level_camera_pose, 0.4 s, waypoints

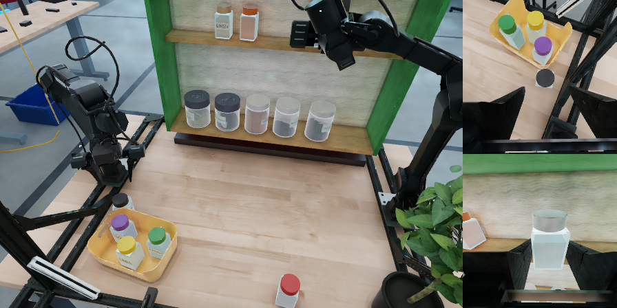R 250 239 773, 11 12 99, 99 0 -11, 44. L -321 584 545, 12 90 -42, -97 1 -26, 74. Camera 717, 1 66 75, 100 -1 0
R563560443511512599599500489044 L420646386512590458403501474074

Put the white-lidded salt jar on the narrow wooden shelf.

R564561454516512598599500484026 L420646386511591459403500475073
